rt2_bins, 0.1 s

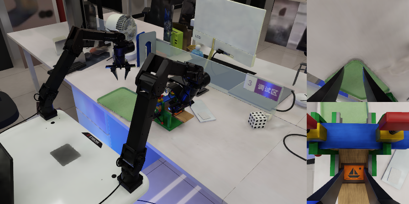R 372 -216 96, 4 45 -89, 100 -8 0, 43. L 442 252 62, -1 -1 -100, 75 -66 0, 40. Camera -377 -765 754, 61 57 -55, 68 -73 0

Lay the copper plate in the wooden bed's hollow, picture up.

0 128 127 128 127 129 128 92 128 128 128 128 128 128 136
